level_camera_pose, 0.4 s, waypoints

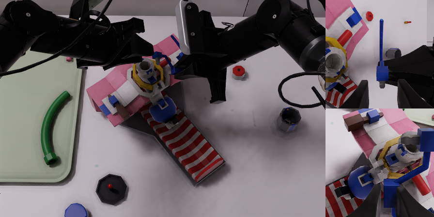R 26 675 399, -65 76 7, -13 -20 97, 12. L -46 620 404, 73 65 23, 67 -74 -5, 25. Camera 864, -1 90 43, 100 1 0
R506669350435576507487480597012 L489655351573565523567426495025

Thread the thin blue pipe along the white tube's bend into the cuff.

R506669350435576506487480597000 L494660353573564524567426494024
